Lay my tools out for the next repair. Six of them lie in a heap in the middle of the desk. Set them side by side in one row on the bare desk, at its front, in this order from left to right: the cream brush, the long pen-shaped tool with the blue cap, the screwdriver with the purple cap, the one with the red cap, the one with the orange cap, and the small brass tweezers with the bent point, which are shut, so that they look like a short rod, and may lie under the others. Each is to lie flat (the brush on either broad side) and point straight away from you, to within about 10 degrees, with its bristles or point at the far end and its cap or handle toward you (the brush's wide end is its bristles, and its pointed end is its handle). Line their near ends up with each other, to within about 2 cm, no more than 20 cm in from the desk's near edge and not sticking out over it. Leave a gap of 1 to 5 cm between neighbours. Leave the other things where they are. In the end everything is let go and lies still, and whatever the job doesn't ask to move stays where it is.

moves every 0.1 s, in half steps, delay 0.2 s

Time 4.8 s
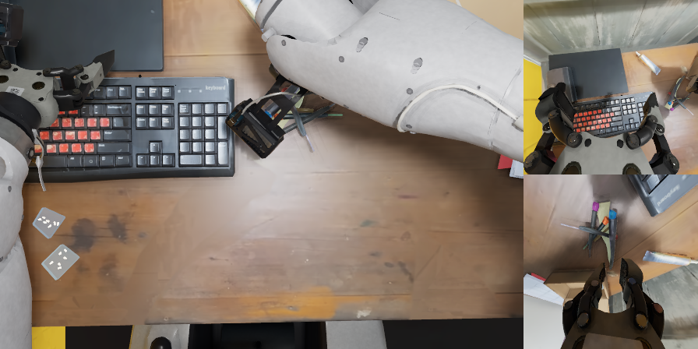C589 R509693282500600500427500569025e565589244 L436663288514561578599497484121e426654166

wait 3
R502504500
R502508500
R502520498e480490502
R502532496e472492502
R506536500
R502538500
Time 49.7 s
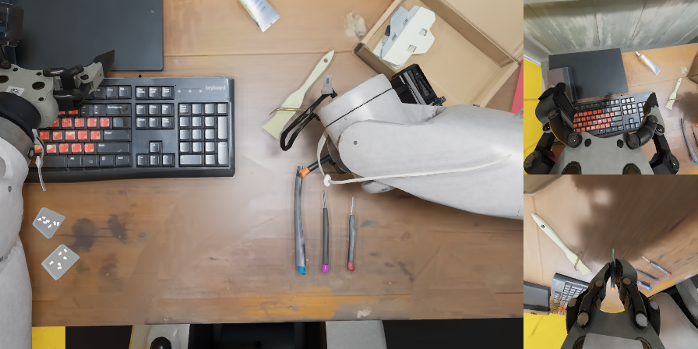C589 R526701257503600502556500417007e591601234 L436663288514561578599497484121e426654166

R523500456500462498494e514472497
R523500458500462498494e510462501
R527498462504460496494
R525498460502460498494
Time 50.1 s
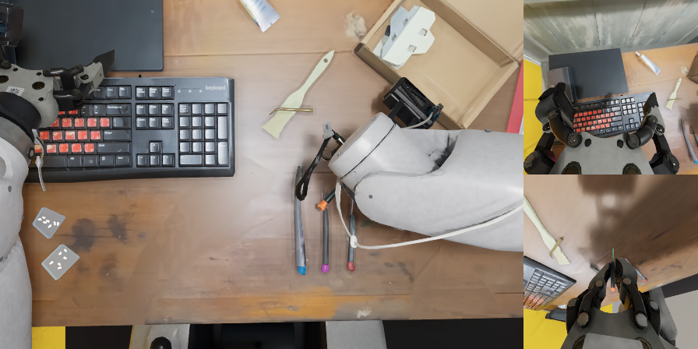C589 R530701249503600504576500435007e595599232 L436663288514561578599497484121e426654166

R523500456500460498494
R525500460502462498494e502460502
R523500458502462498494e495450508
R527498462504460496494
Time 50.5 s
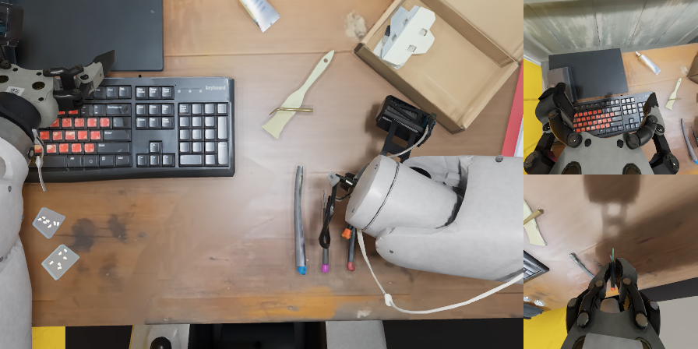C589 R534701243503600507590500457007e598595231 L436663288514561578599497484121e426654166

R521506462502462498494
R521514460500464500494e483466511
R518526470500474500494e470472520
R517528481502482496494
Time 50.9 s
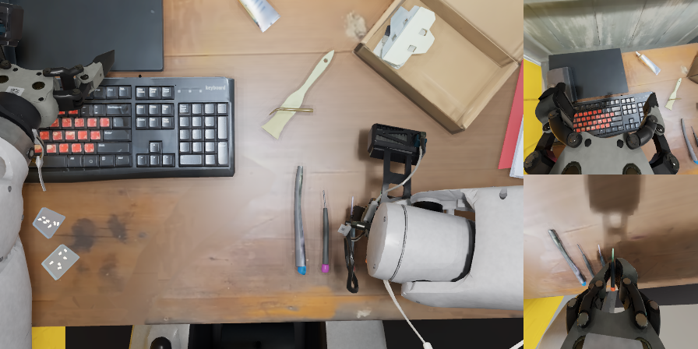C589 R538702234501600509599501486007e598588232 L436663288514561578599497484121e426654166

R509526489502490498494
R503524492
R504522496e469496517
R502520498e465492519
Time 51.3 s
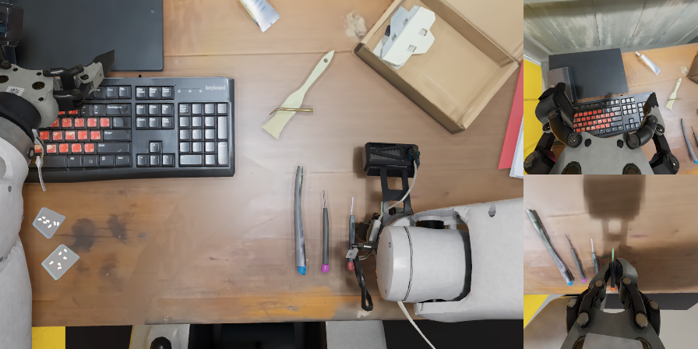C589 R540706231500599510600500497007e593586234 L436663288514561578599497484121e426654166

R504516502
R502514502
R502514500
R502514500
